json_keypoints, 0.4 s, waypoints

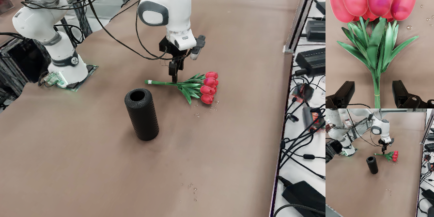R 552 89 79, -7 0 -100, 6 -100 0, 63. Camera 871 -596 720, -35 57 -75, 90 41 -11
{"arm": {"points": [560.7, 89.2, 198.7, 549.8, 130.2, 79.1, 554.5, 47.7, 79.0]}}

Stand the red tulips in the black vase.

{"arm": {"points": [596.0, 89.9, 141.4, 583.9, 130.9, 21.9, 588.3, 48.4, 21.7]}}
